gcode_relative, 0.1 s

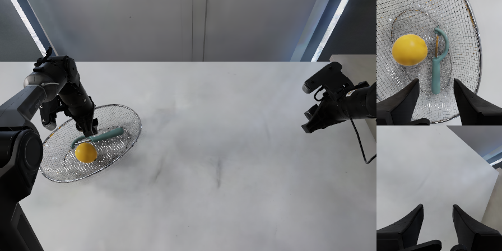R 376 -277 219, 56 6 -82, 52 -81 29, 46. L 406 320 104, 5 1 -100, 92 39 5, 53. Camera -22 32 714, 57 1 -82, 1 -100 0

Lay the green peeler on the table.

T1 G91 G1 X-0.1 Y-8.5 Z2.6 A0.1 B0.0 C-0.2 S46.1
T2 G91 G1 X3.0 Y-1.9 Z-4.6 A0.0 B0.3 C-0.1 S54.0
